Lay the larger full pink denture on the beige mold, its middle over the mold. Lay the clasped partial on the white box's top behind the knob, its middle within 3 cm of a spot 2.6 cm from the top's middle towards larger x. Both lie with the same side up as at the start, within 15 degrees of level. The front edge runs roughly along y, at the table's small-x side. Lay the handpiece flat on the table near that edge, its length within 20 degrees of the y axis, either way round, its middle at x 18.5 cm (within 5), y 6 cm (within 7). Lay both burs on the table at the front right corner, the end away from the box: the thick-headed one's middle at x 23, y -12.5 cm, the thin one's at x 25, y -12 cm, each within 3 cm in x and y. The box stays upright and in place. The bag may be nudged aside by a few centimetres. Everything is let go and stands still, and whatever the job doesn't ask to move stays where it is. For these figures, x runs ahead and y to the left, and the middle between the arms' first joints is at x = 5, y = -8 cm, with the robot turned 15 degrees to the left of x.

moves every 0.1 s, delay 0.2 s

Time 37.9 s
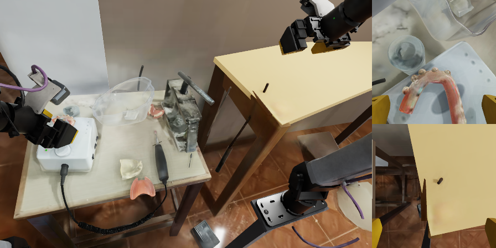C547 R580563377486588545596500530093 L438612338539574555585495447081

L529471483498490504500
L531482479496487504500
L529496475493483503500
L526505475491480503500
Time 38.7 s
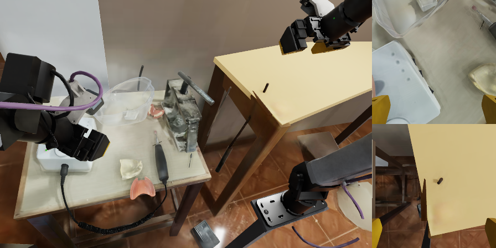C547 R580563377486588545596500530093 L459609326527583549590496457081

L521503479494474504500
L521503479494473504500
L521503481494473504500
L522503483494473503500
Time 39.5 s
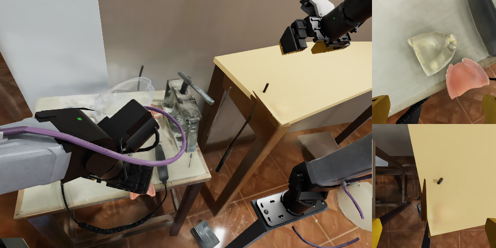C547 R580563377486588545596500530093 L483619308505594534599500487081

L510496499502483500500
L513498497501486501500
L513497498502488500500
L510494501503489500500
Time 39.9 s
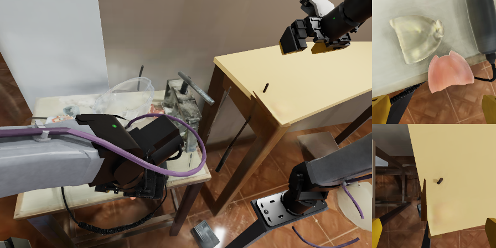C547 R580563377486588545596500530093 L487622305500595531600500499081

L507491503504491500500
L505492505504493500500
L503493507505495500500
L502496507505496500500
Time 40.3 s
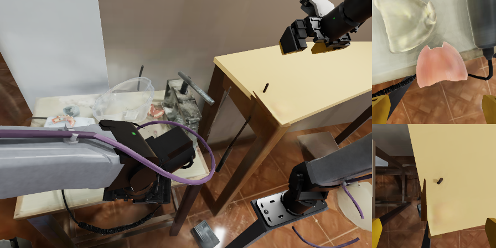C547 R580563377486588545596500530093 L489623304499596529600500504081

L503497507505497500500
L502500507505497500500
L502499507505498500500
L501497506505498500500
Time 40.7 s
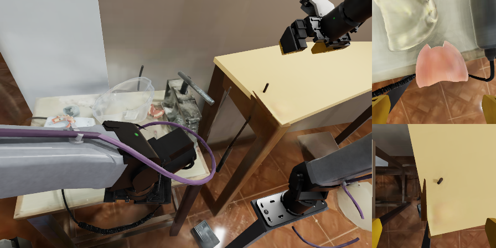C547 R580563377486588545596500530093 L489624304498596529600500506081

L501495507505498500500
L501495506505498501500
L501495506505498501500
L501495506505498501500
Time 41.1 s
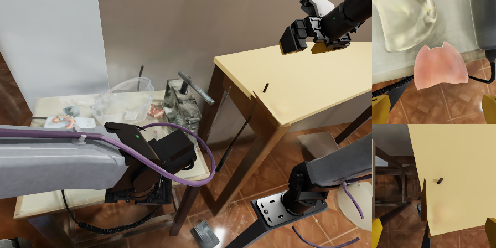C547 R580563377486588545596500530093 L489625304498596529600500506081

L501494506505498500500
L501493506505498500500
L501493506505498500500
L501494506505498500500
L501494506505498500500
L501494506505498500500
L501494506505498501500
L500494506505498501500
L501494505504498500500
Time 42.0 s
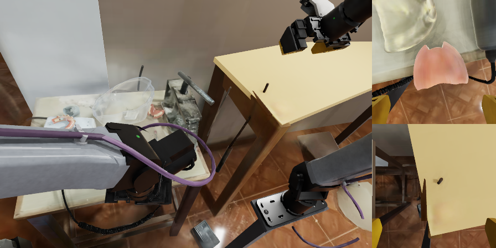C547 R580563377486588545596500530093 L489625304498596529600501506081

L501494505504498500500
L501494505504499500500
L501494505504499500500
L501494505504499500500
L501494505504499500500
L501494505504499500500
L501494505504499500500
L502495504503499500500
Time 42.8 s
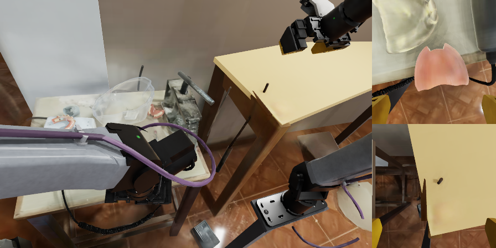C547 R580563377486588545596500530093 L489625304497595530600501507081

L502495503
L502495503
L503496502
L503496502
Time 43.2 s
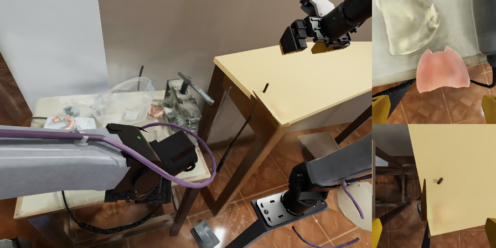C547 R580563377486588545596500530093 L488625305496595532600502507081

L504503505
L504509507
L504513508
L502516507
L500515505
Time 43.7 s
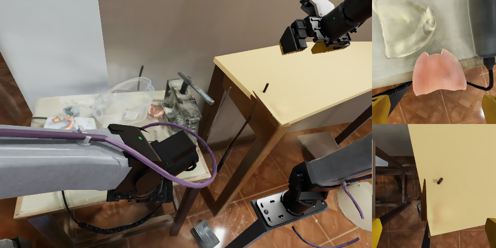C547 R580563377486588545596500530093 L490626306497594533600500508081

L500513505
L499512505
L498511505
L497512504
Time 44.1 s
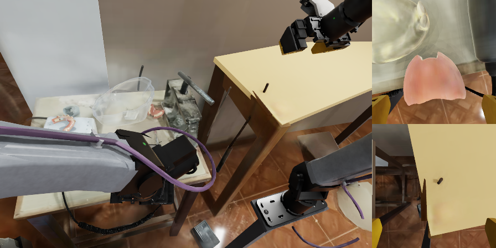C547 R580563377486588545596500530093 L491630307497594533600500508081

L497511503
L497508502
L497506502
L496504502499501501495
